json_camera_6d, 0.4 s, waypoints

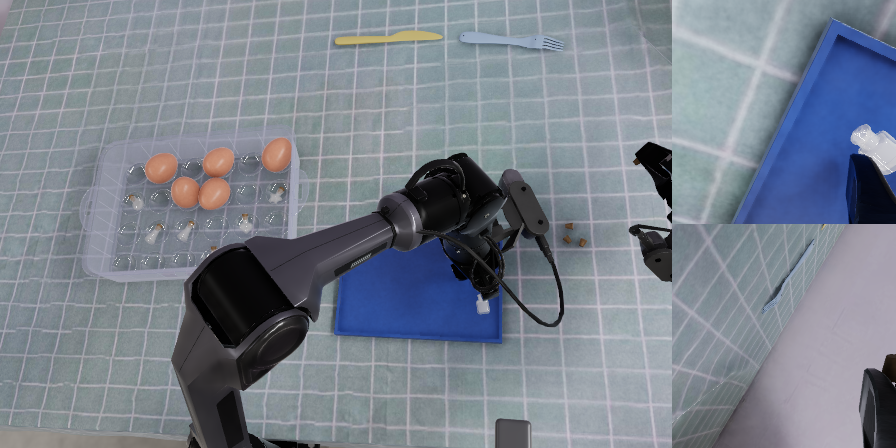R 358 -75 747, -33 -61 72, -66 -40 -64, 7. L 175 49 865, 20 37 91, 30 86 -42, 24. Camera 863, -21 -38 -90
{"right": {"position": [0.358, -0.075, 0.747], "rotation": [-0.672, 0.689, 0.270, -0.662, -0.396, -0.636], "gripper": 0.007}, "left": {"position": [0.175, 0.049, 0.865], "rotation": [0.932, -0.358, -0.055, 0.304, 0.857, -0.416], "gripper": 0.024}}

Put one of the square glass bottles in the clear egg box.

{"right": {"position": [0.357, -0.075, 0.747], "rotation": [-0.673, 0.688, 0.270, -0.661, -0.397, -0.637], "gripper": 0.002}, "left": {"position": [0.175, 0.048, 0.857], "rotation": [0.753, -0.655, 0.053, 0.620, 0.681, -0.389], "gripper": 0.024}}
